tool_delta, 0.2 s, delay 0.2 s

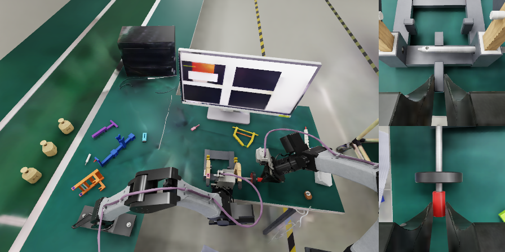R 303 824 356, -69 73 1, 11 9 99, 16. L 124 843 336, 8 39 92, 100 1 -9, 12. Camera 869, 0 79 61, 100 0 0

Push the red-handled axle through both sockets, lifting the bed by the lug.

R507503508502503499484 L500500500500500500488
